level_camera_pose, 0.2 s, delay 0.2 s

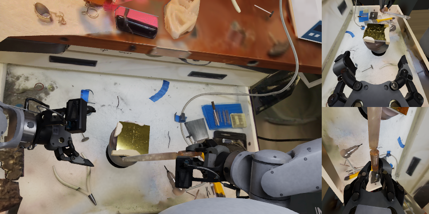R 341 730 162, -28 90 35, -10 -39 92, 20. L 84 740 186, 94 34 6, 6 0 -100, 120. Camera 853, 31 89 34, 95 -33 0
R585683290472590535490461592020 L521685296594534506506500400120

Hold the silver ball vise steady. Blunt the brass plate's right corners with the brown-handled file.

R585683290472590535490461592000 L520683297594534506506500400121
